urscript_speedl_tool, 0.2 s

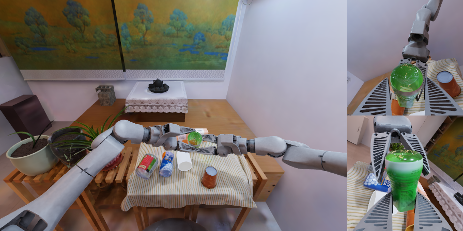R 119 495 547, -85 33 40, 17 -55 82, 57. L 104 440 513, 84 40 36, 11 52 -85, 86. Base. Camera 646, 1 51 86, 100 -1 0

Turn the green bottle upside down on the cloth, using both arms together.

speedl(in_tool([0.000, 0.005, -0.001, -0.01, 0.00, 0.02]), a=5) # right
rq_move(139) # right
speedl(in_tool([0.003, -0.002, 0.002, 0.01, 0.01, 0.02]), a=5) # left
rq_move(100) # left
set_base([0.000, 0.000, 0.00])
